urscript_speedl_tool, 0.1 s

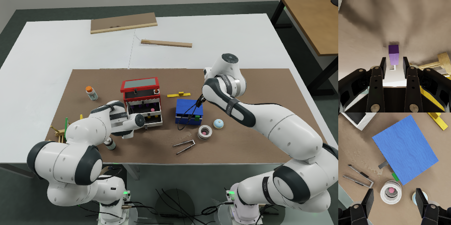R 173 862 581, -19 98 5, 61 8 79, 68. L -370 1096 548, -62 73 27, -45 -6 -89, 34. Camera 1130, -1 86 51, 100 1 0

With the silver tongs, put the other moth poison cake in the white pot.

speedl(in_tool([-0.039, -0.114, 0.173, 0.26, 0.23, -0.83]), a=5) # right
rq_move(57) # right
speedl(in_tool([-0.101, 0.030, -0.119, -0.07, 0.03, -0.03]), a=5) # left
rq_move(157) # left
